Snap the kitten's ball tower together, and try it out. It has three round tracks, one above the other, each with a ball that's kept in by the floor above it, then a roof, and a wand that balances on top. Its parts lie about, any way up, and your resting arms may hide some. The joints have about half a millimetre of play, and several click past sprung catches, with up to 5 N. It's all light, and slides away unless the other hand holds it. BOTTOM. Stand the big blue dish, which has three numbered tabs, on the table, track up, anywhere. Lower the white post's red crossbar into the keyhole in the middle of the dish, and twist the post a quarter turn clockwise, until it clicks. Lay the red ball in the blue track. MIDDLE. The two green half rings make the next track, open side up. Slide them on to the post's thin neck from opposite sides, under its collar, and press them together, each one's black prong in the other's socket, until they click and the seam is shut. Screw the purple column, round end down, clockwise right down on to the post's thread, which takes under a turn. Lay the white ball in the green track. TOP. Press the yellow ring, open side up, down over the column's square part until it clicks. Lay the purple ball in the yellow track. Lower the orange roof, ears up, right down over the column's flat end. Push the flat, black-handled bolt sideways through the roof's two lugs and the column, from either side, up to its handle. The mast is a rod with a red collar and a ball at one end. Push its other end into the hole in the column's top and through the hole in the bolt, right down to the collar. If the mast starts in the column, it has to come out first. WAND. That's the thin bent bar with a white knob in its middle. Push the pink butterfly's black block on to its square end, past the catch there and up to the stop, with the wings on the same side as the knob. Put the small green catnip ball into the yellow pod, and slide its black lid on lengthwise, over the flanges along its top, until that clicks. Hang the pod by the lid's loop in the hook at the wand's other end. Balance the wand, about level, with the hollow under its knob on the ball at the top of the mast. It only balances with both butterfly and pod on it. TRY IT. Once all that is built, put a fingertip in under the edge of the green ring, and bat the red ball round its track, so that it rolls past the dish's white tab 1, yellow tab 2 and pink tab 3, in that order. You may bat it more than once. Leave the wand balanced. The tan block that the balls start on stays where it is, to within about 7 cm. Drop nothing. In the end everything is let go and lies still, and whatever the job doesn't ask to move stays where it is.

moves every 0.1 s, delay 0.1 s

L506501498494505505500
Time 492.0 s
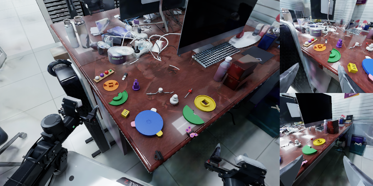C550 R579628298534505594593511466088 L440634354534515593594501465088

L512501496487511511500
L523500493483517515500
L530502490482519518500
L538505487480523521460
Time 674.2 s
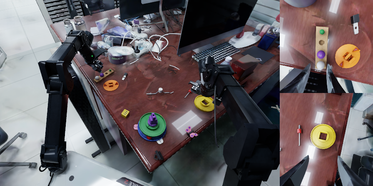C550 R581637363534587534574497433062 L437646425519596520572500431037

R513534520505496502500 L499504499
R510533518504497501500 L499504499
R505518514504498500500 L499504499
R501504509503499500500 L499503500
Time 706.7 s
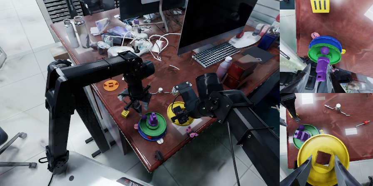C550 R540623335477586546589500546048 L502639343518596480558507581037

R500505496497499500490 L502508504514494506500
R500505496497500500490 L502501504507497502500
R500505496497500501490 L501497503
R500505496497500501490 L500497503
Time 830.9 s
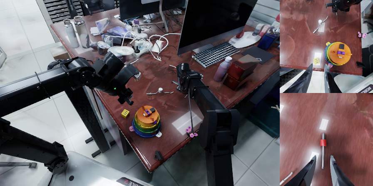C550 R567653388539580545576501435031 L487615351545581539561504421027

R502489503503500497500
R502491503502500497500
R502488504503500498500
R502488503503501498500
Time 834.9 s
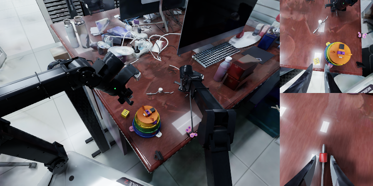C550 R572660394539578548577501436031 L487615351545581539561504421027

R500498501
R500498501
R500498500500500499468
R500498501501500499468
R500498501501500500482
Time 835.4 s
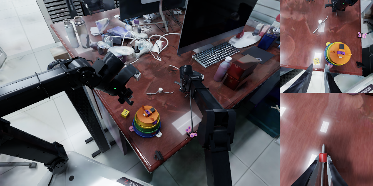C550 R572660394540578548577501436015 L487615351545581539561504421027

R499498501500500500486
R499498500500500500486
R499499499500500500486
hold
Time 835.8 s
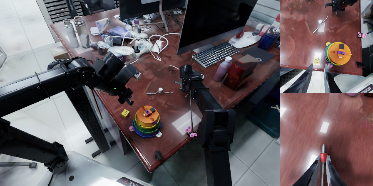C550 R572660394540578548577500436015 L487615351545581539561504421027

R499498500
R499498500
R499498500
R499498500
R499498500
R499498500
R499498500
hold
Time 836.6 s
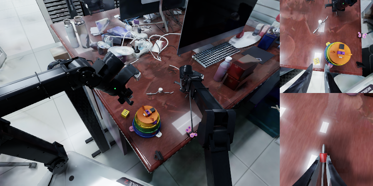C550 R572660394540578548577500436015 L487615351545581539561504421027

hold
R494485496
R490470492
R480460484502501505490
R474458479505504510490
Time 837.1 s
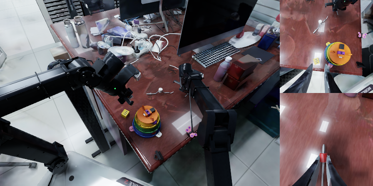C550 R569652391539579548577501437015 L487615351545581539561504421027

R466465472506507520490
R460471468507510528490
R454471463506514537490
R450469461505516541490
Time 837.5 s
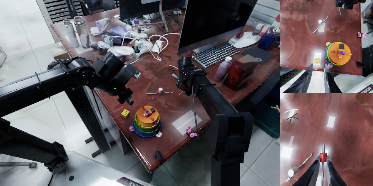C550 R555639379519583552565529430015 L487615351545581539561504421027

R446471458500518546490
R443473456496519548490
R443476455490520549490
R443477455486519549490
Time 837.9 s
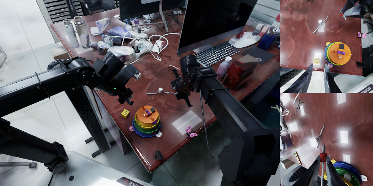C550 R535628363482585550522553418015 L487615351545581539561504421027

R447481458481518545490
R451483461479516542490
R457488465477513537490
R462490470477511534490
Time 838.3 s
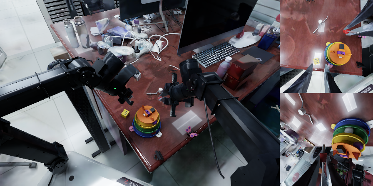C550 R517622348448577538480532407015 L487615351545581539561504421027

R469498476478509528490
R473504479480507524490
R483504488487504515490
R492499495495501508490
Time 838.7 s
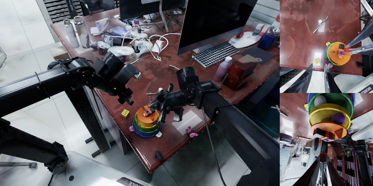C550 R508623340431567527466502406015 L487615351545581539561504421027

R497497499499500503490
R498499499
R499499499
R499499499
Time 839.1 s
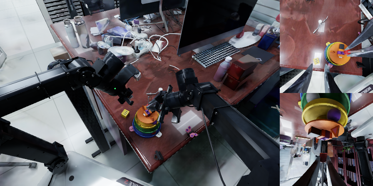C550 R507623340430566527465501406015 L487615351545581539561504421027

R499499499
R499499499
R499500498
R499500498
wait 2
R499503500499499501490
R499506501499498502490
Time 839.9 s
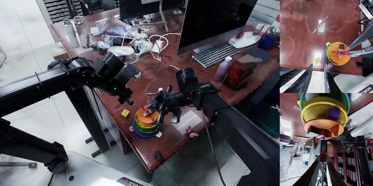C550 R507622340429565526466501406015 L487615351545581539561504421027

R499508502498497502490
R499509502499496501490
R499506501
hold
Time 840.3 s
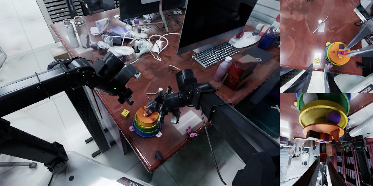C550 R507625340427565523468498405015 L487615351545581539561504421027

hold
hold
hold
hold
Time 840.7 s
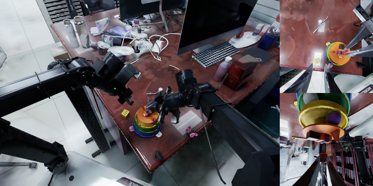C550 R507625341427565523469498405015 L487615351545581539561504421027

R500504501
R500507500
R500506501
R500506501
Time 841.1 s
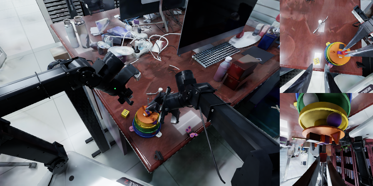C550 R507627341427565522469498405015 L487615351545581539561504421027

R500507501
R500507500
R500507500
R500507500
